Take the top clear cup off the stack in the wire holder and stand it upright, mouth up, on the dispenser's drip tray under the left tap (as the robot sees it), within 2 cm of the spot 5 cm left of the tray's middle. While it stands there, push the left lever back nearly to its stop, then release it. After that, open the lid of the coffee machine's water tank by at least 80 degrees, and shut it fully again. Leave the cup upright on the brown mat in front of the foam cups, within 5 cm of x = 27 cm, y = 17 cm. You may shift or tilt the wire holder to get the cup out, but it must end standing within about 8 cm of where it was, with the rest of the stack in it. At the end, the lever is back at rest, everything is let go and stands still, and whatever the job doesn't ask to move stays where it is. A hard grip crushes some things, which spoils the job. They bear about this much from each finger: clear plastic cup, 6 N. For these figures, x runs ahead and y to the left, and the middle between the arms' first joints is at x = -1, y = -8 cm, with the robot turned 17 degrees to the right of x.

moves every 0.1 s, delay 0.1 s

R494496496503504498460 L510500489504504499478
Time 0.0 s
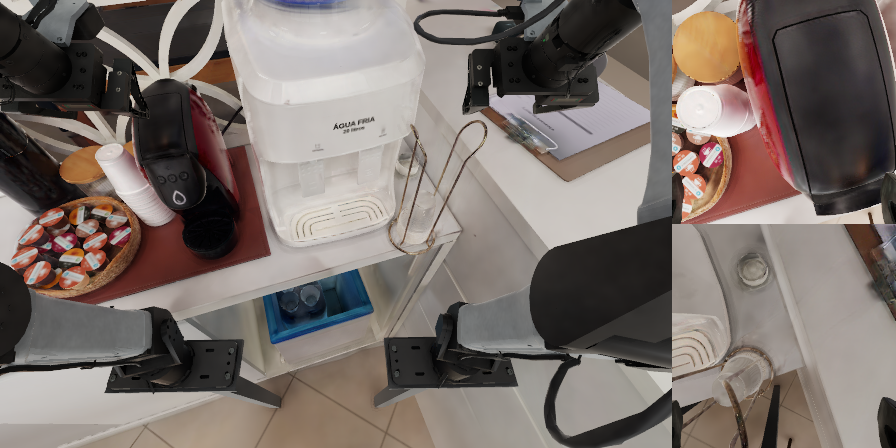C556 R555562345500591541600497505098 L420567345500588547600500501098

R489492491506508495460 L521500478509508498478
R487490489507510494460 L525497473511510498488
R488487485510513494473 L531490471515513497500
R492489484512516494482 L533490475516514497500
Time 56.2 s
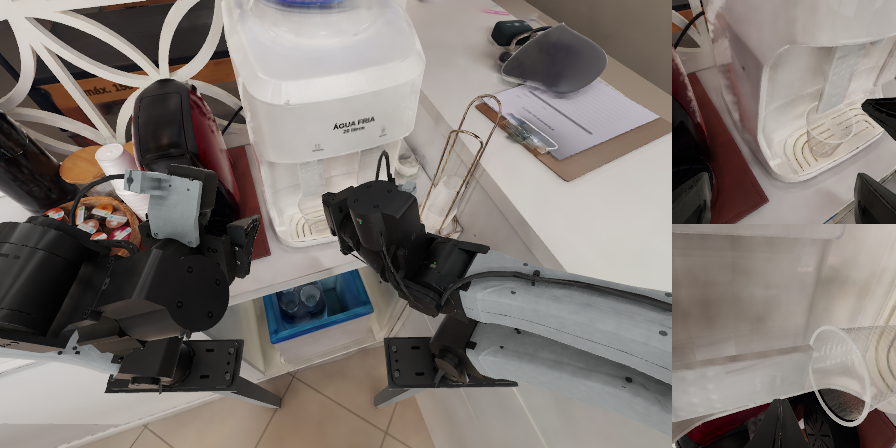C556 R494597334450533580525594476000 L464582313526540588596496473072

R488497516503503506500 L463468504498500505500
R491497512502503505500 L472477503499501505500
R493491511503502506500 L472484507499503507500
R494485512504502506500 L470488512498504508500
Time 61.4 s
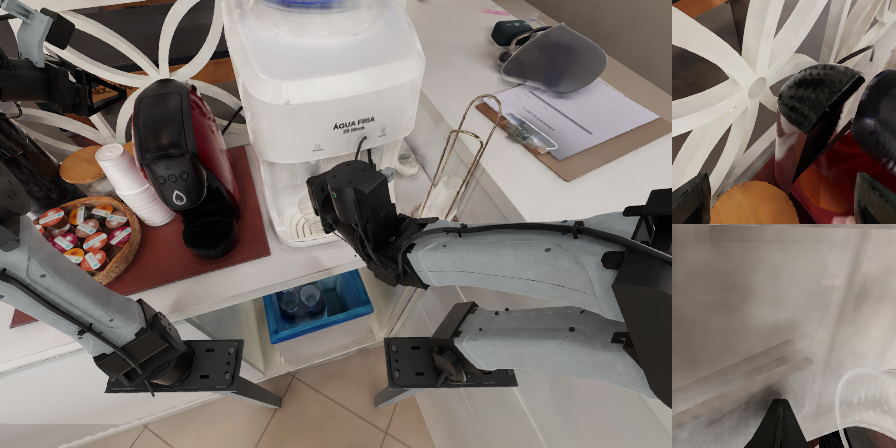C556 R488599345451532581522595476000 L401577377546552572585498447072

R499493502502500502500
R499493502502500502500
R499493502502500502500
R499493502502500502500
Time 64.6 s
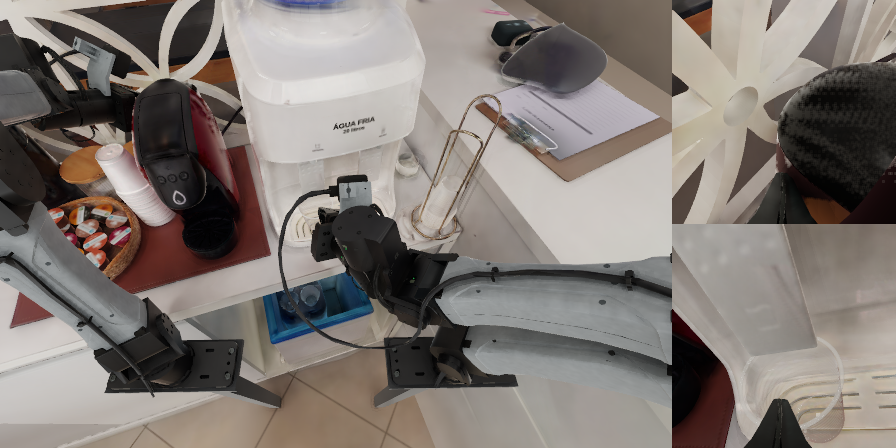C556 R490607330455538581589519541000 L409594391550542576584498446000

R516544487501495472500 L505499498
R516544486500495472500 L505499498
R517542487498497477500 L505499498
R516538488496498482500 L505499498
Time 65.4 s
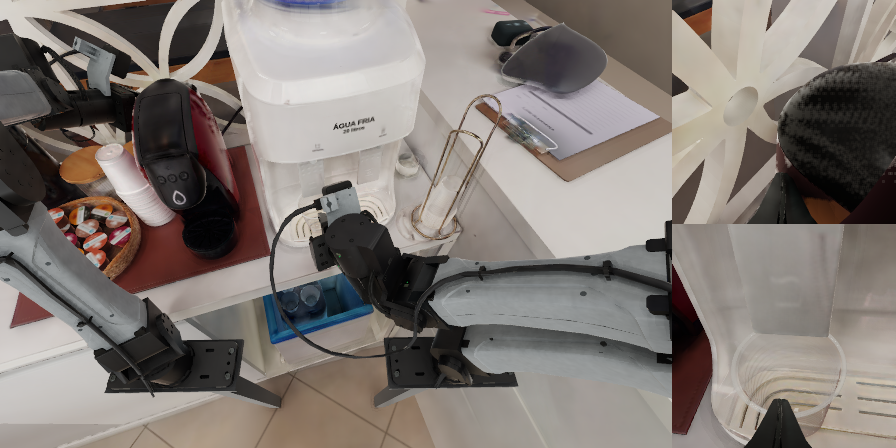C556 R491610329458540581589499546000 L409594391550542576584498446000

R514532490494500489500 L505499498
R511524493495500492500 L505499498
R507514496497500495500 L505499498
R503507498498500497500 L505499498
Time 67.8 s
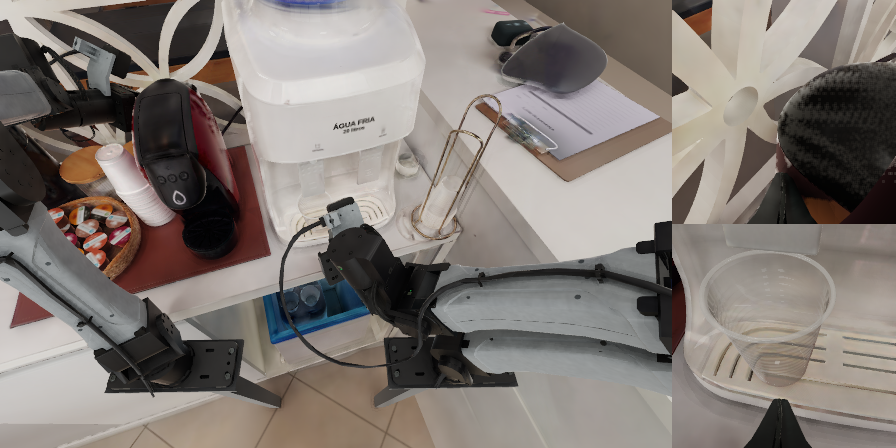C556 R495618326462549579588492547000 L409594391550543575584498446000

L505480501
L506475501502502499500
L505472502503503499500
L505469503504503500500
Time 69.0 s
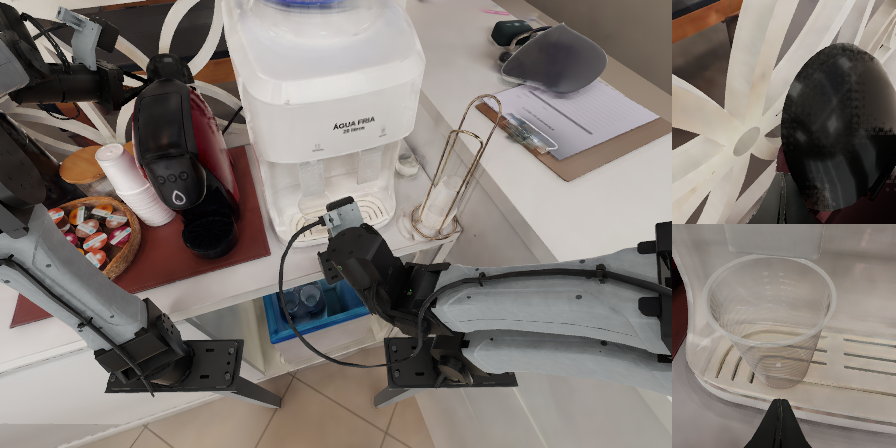C556 R494618326462548579588492547000 L410583391550545574584496446000

L503484500504502499500
L502487500504502500500
L500489501503501500500
L500490501503501500500
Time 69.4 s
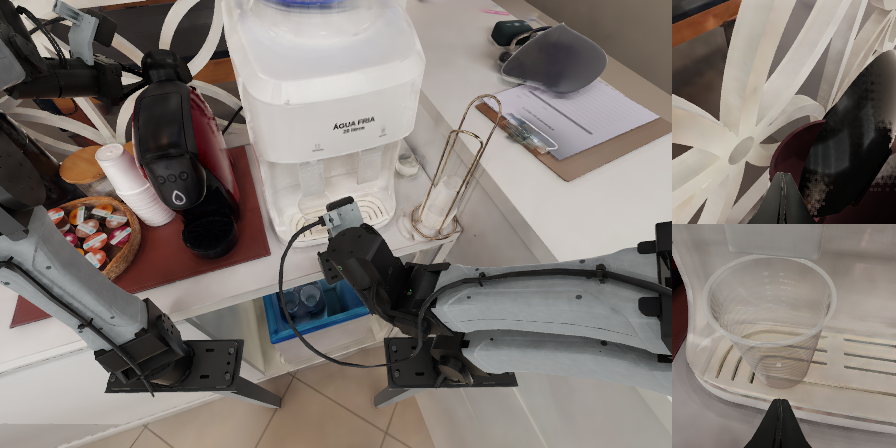C556 R494618326462548579588492547000 L411581391551544574584496445000

L500490501503501500500
L500491501
L499492501
L496496501
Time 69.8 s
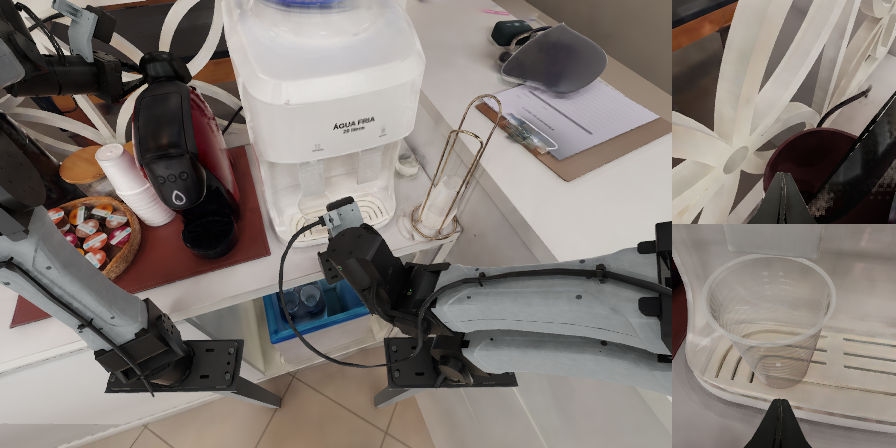C556 R494618326462548579588492547000 L412579391553542574582497443000

L494500501
L494501501
L494502501
L494501501
L494501501
L494501501
L494502501
L495502501
L496502501
L497502501
L497503501
L497503501
L497503501
L497503501
L498502501
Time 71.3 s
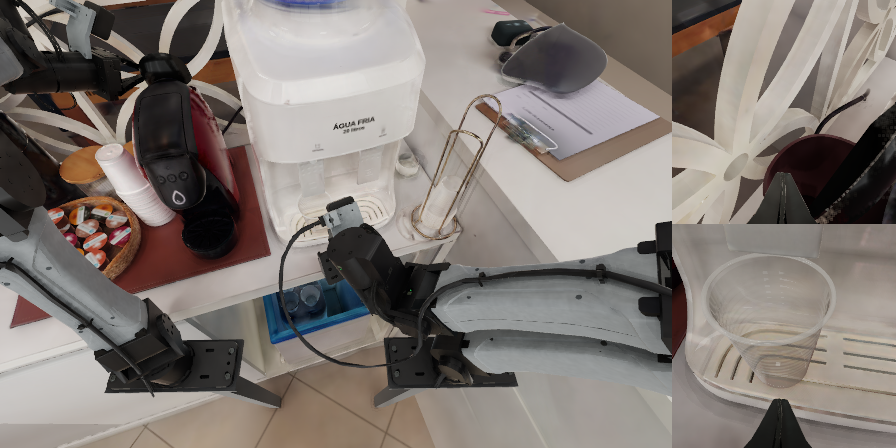C556 R495618326462548579588492547000 L412578392553541574582497443000

L498502500
L499502500
hold
hold
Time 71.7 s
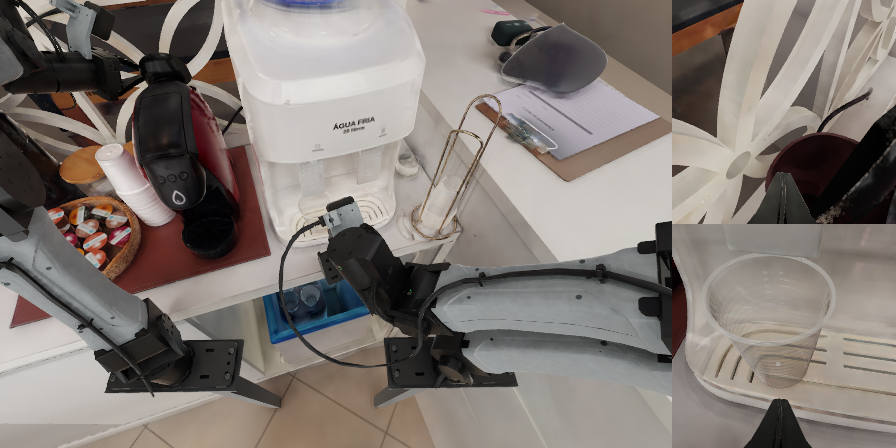C556 R495618326462548579588492547000 L412578392552542574583498444000

R500500500500500500540 L493495490496503502500
R500500500500500500540 L486488479493505505500
R500500500500500500540 L490482468493506505500
R500500500500500500537 L502488459492506502500
R500500500500500500529 L523501463491505498500
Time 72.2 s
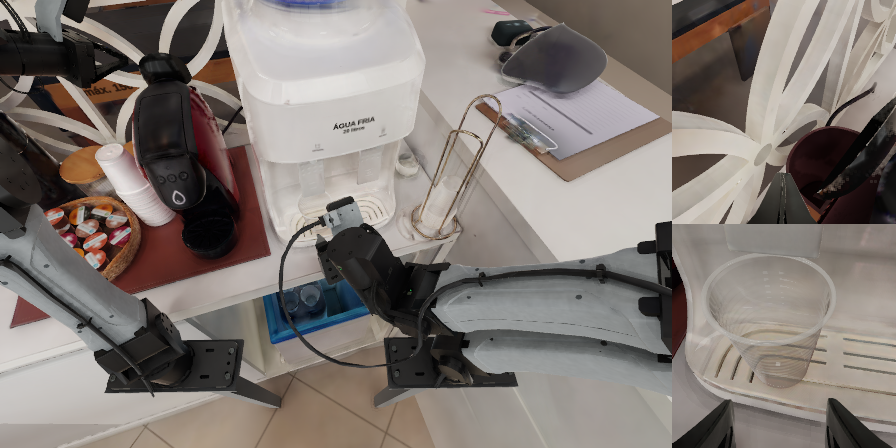C556 R495618326462548579588492547064 L406571386550547573582502443000

R500500500500500500511 L535497472494505498500
L533496489497504499500
L528499504498503499500
L514508517497501498500
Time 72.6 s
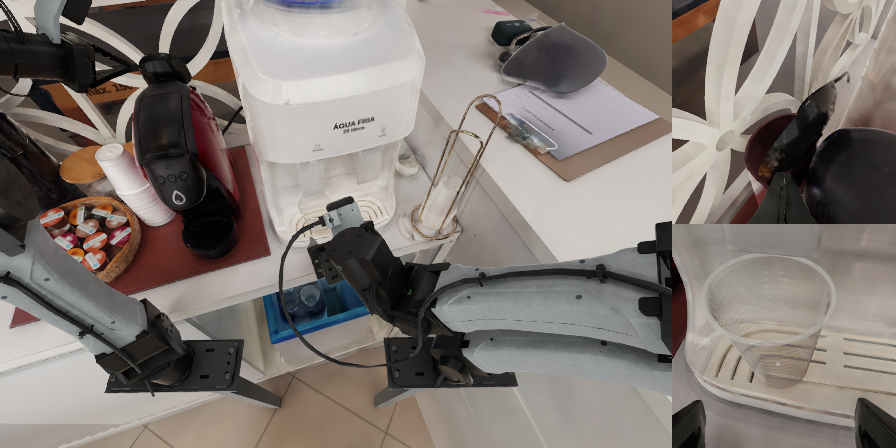C556 R495618326462548579588492547075 L414569381553549570580500439000

L502512525497500498500
L495518529497499498500
L495522530
L499525524
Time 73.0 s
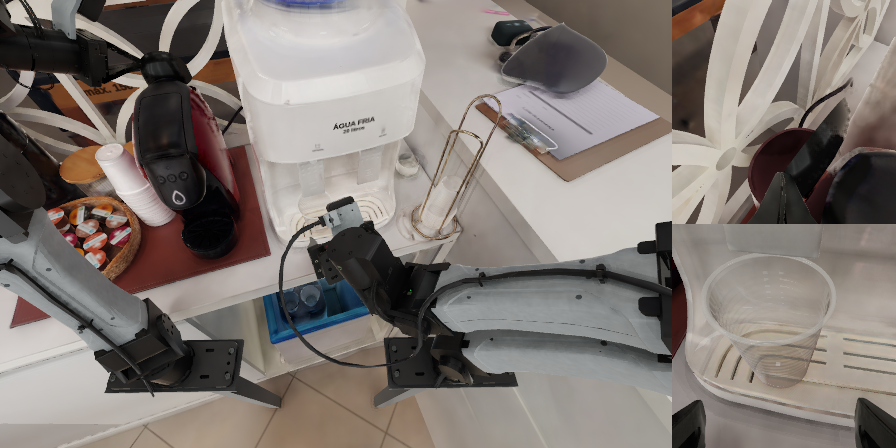C556 R495618326462548579588492547075 L413573388552550569580499440000

L502525521
L503518514
L504520510
L505523507
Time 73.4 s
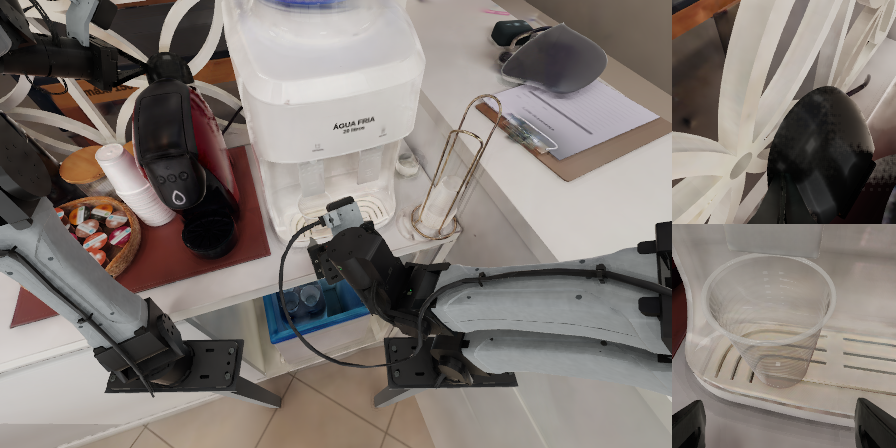C556 R495618326462548579588492547075 L412576392552549570580500441000

L506525506498501498500
L506525505497501498500
L506524504497501498500
L507523503497502498500
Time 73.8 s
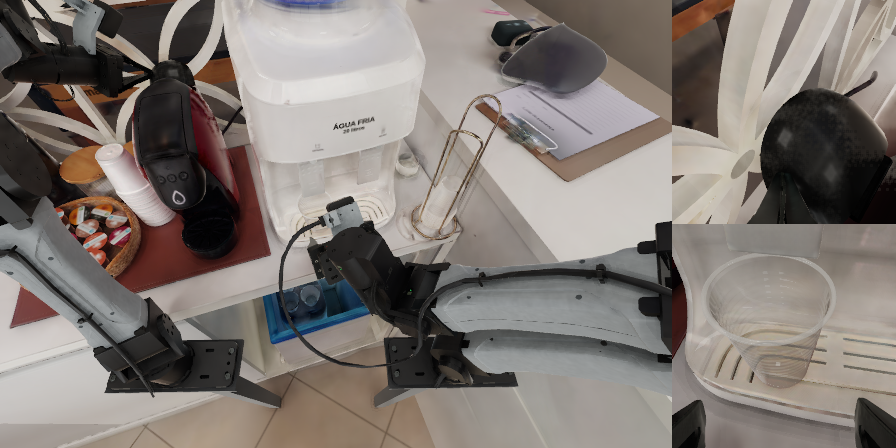C556 R495618326462548579588492547075 L411580393551549570581500441000

L507522502497502498500
L507521502497501498500
L507522502497502498500
L507520502497502498500
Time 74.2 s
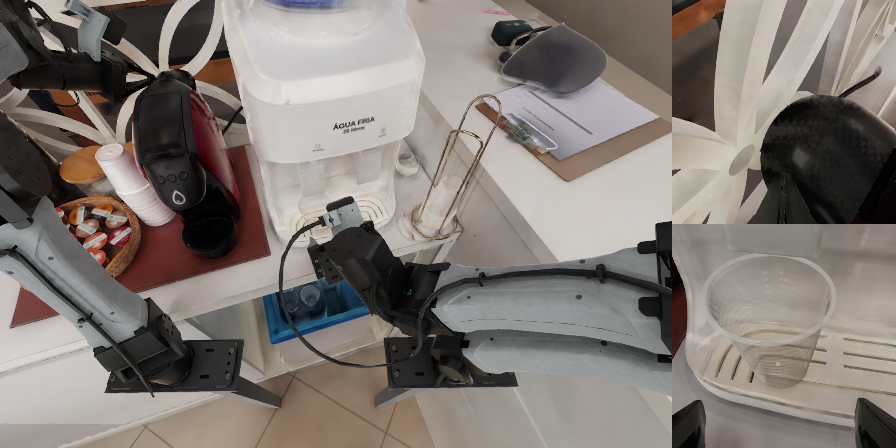C556 R495618326462548579588492547075 L411583393551549570581500441000

L507517502497502498500
L507515501497502498500
L507515501497502498500
L508515501497502498500
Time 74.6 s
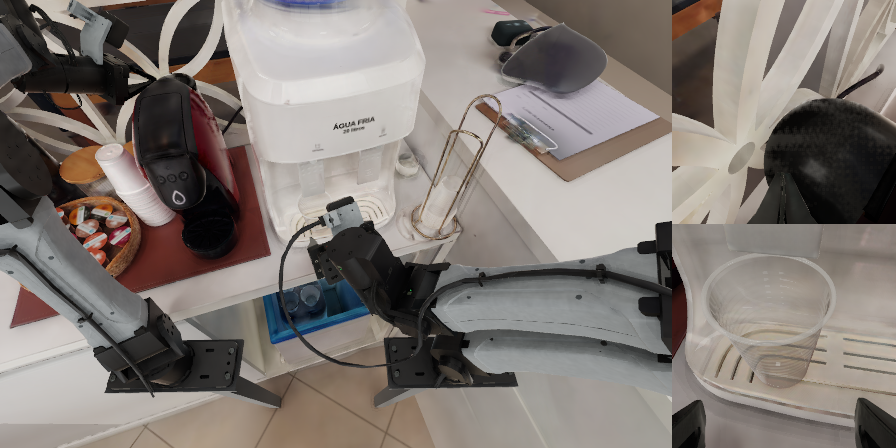C556 R495618326462548579588492547075 L411584394551549571581501441000

L508515501497502498500
L507513500497501498500
L505508500498501498500
L504505498498501498500
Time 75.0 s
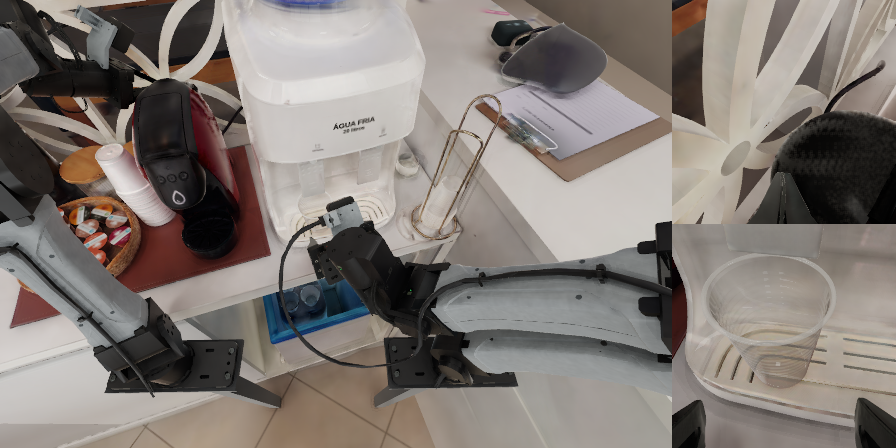C556 R495618326462548579588492547075 L412586394552549570580501440000

L504505498497501498500
L504504498497501498500
L504505498497501498500
L504504498497500498500
L504504498497500498500
R495503510500498500500 L499496493497500498500
R490506519500495500500 L493489490
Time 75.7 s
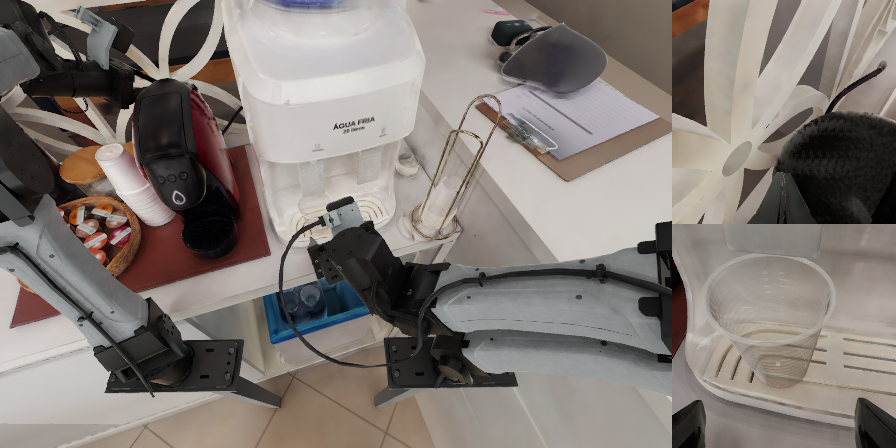C556 R494618326462549579588492547075 L412586394552549570580500440000

R486506524500494501500 L487481481498499499500
R482502524502492503500 L481474474499497500500
R479494520503491505500 L477469467500494501500
R481492517504493505500 L476462465503493503500
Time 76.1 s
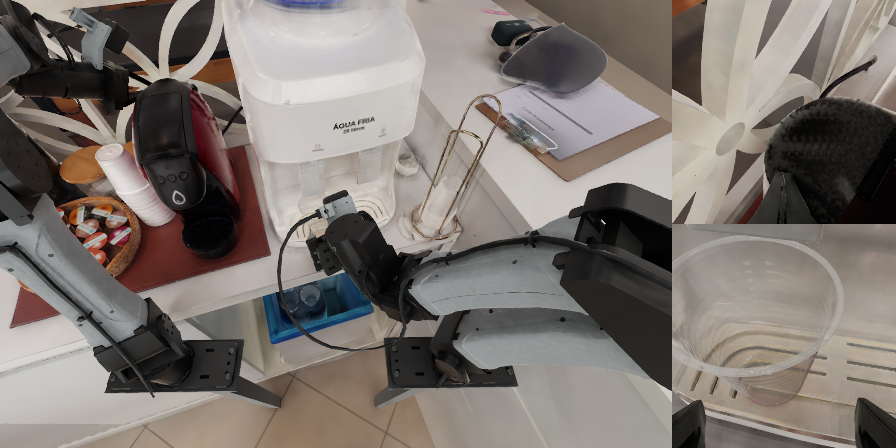C556 R492623333462552576587492549075 L410587389553553566581490443000

R485493513503494504500 L478455468506493505500
R489495507503496502500 L483461477508495506500
R493498506502497501500 L485468481507495506500
R494499506 L485474483507495506500
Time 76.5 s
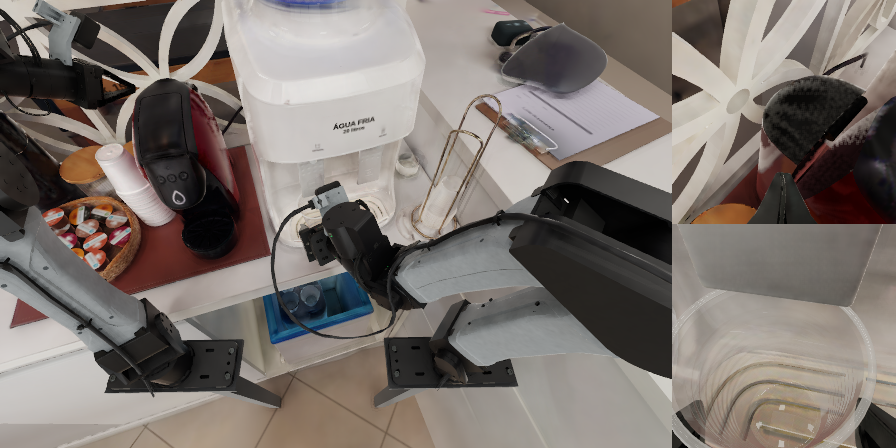C556 R489621336458549576586493551075 L407580382549554569584490447000

R495501506 L483474483506495506500
R496501506 L482472484507495507500
R497501505 L484471486508495507500
R498501505 L485471488508496508500
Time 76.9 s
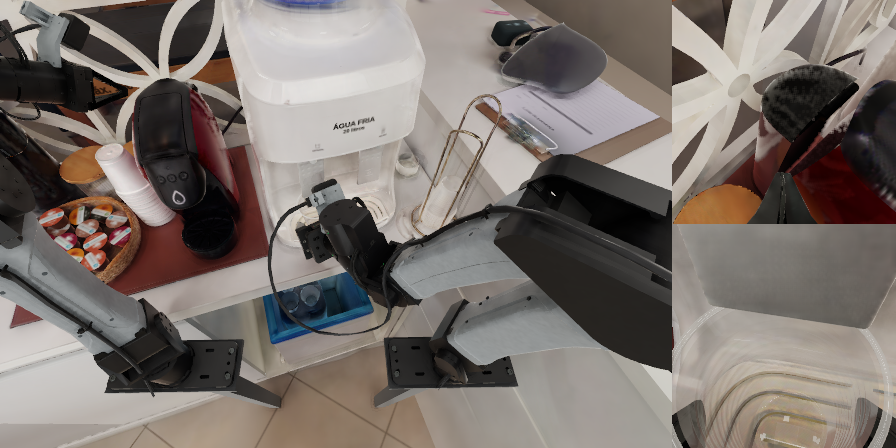C556 R488621338458549576585493552075 L405579378548554569586488450000

R498501505 L485471488508496508500
R498502505 L485473488508496508500
R498502504 L484474489508495508500
R498502503 L485474491508496508500
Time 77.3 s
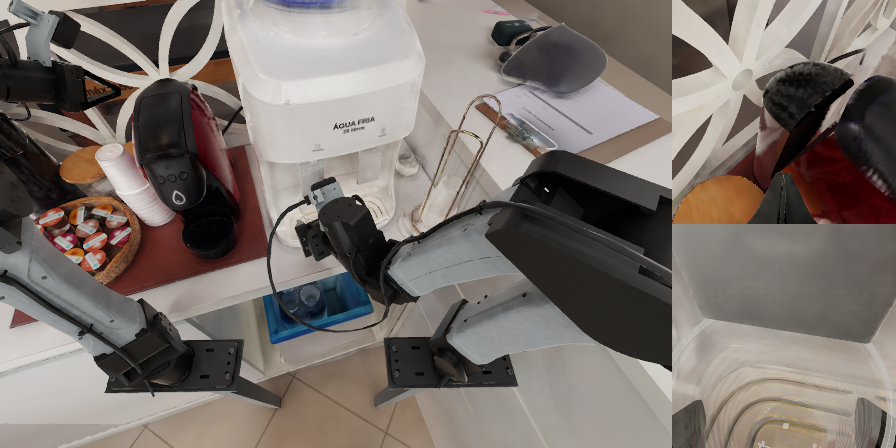C556 R487621339458549576585493552075 L403577376546554570587488452000

R499501502 L487476493508497508500
R499501502 L488479494507497508500
R499501502 L488479495508497508500
R500501502 L488478496508497508500
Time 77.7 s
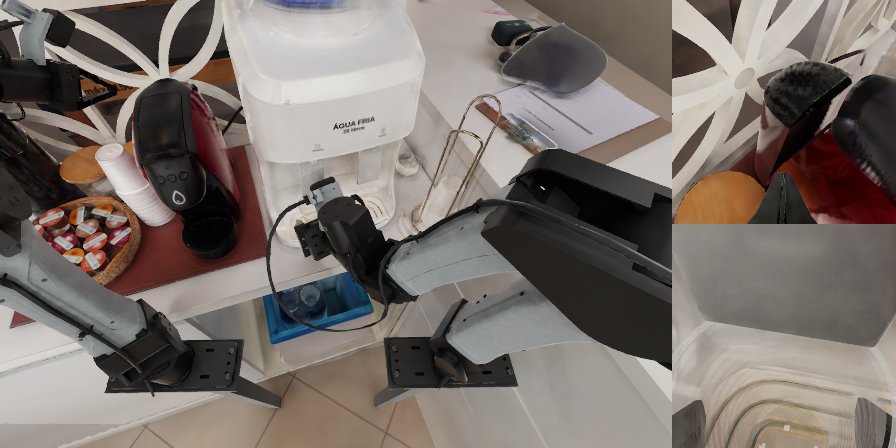C556 R487621339457549576585493552075 L403577375546555570587488453000

L488478496508497508500
L489480497507498508500
L493486500506499506500
L495493502504500504500
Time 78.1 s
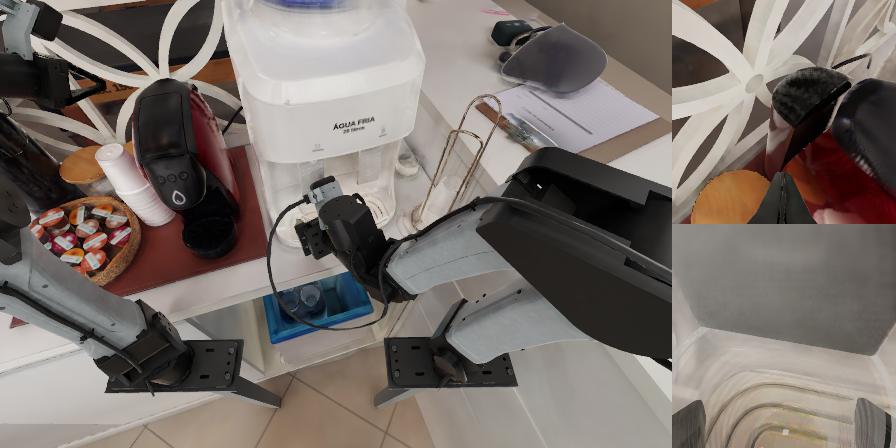C556 R487621339456548576585493553075 L401572374542553574589494454000

L496497503502500502500
L497498502
L499499501
L499500501
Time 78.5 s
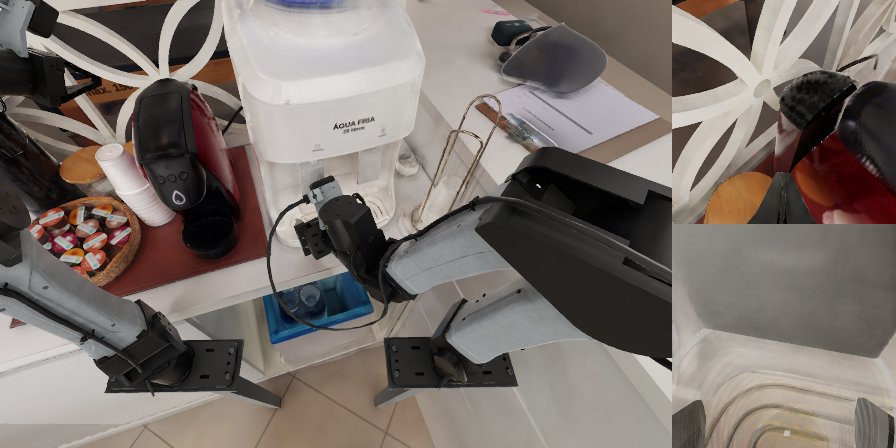C556 R487621339456548576585493553075 L400571374540552575589497454000

hold
hold
hold
hold
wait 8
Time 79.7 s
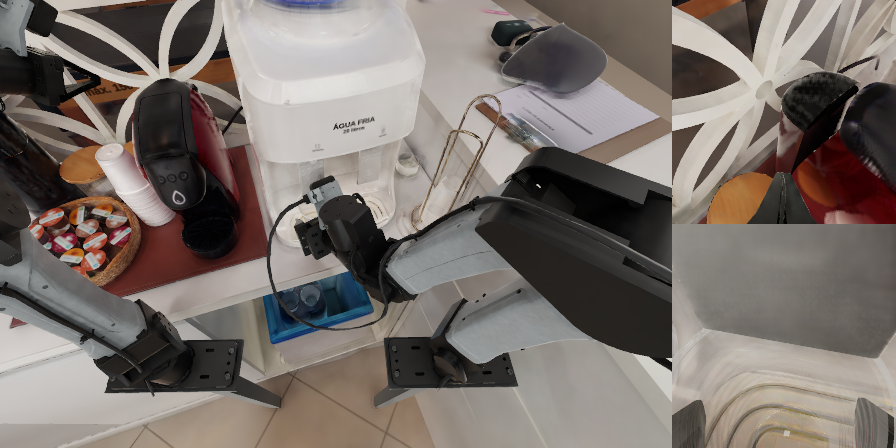C556 R487621339456548576585493553075 L400571374540552575589497454000

hold
hold
R500501500499500500484
R500501500499500500484
R500501500500500500491
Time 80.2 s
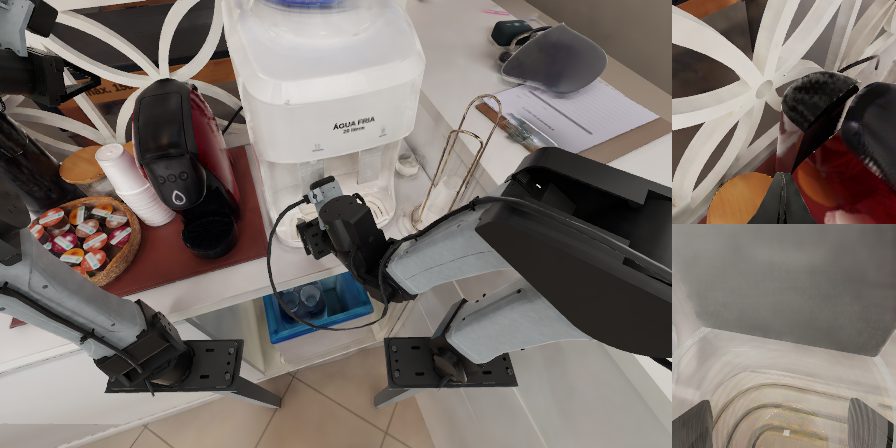C556 R487621339456548576585493553060 L400571374540552575589497454000

hold
hold
hold
hold
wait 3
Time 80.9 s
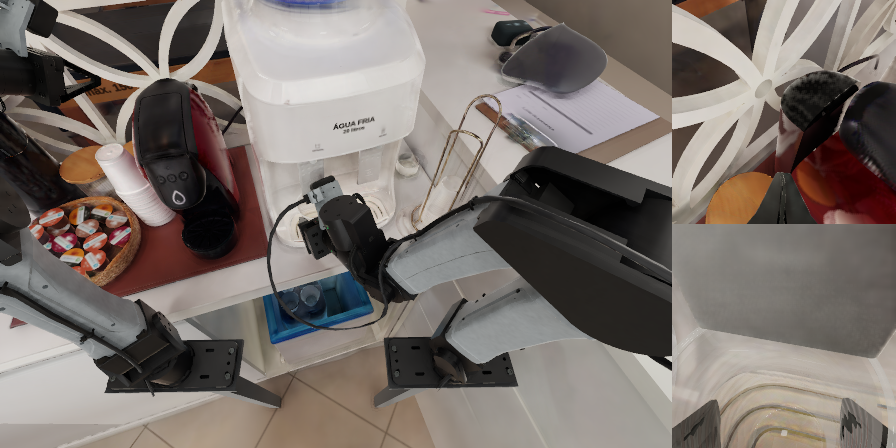C556 R487621339456548576585493553060 L400571374541553575589497454000

R501499497
R503498495
R506498489
R510498485
R512497480
R512496477
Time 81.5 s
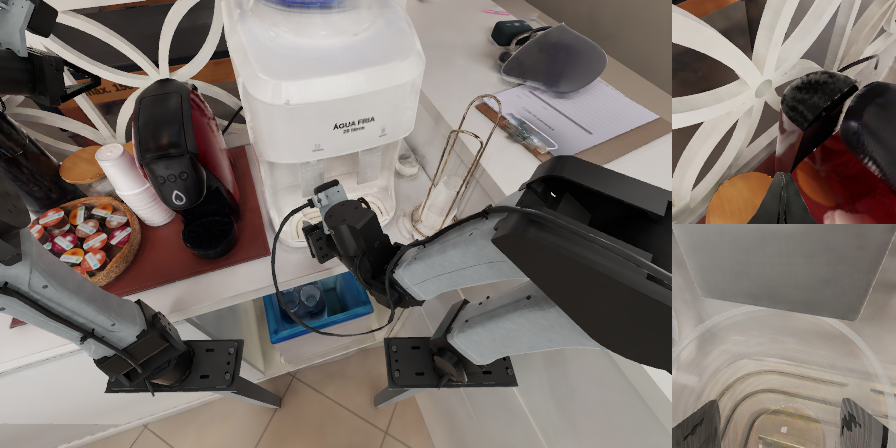C556 R490622335456549576584493554060 L400571374541553575589497454000

R509493474500500500500
R506490472500499500500
R491487475500497500500
R479488479499494499500
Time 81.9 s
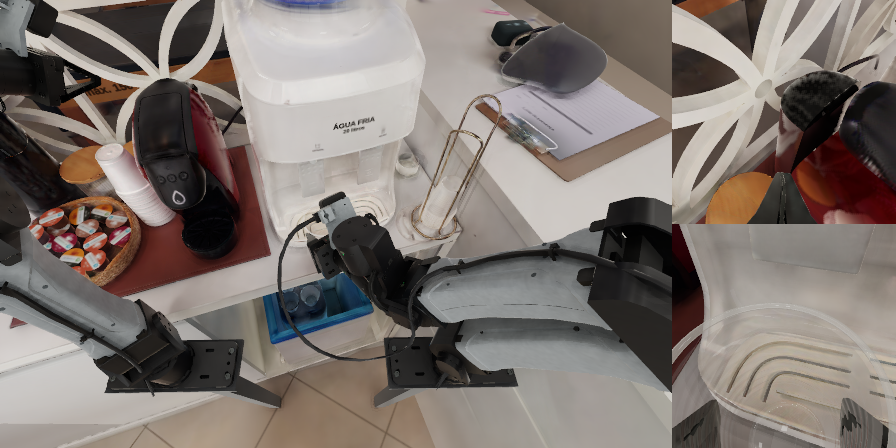C556 R490618327452546574582494557060 L400571374541553575589497454000

R470489482498493498500
R462483487499493500500
R458479489501493502500
R457480490501493502500
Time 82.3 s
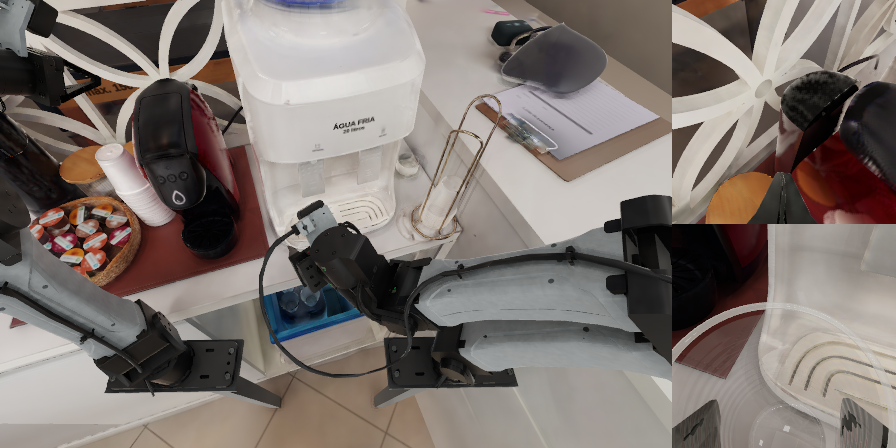C556 R478616320445550567574492567060 L400571374541553575589497454000

R469483493501495502500
R466483495501496503500
R462484495501496503500
R453485492501494503500
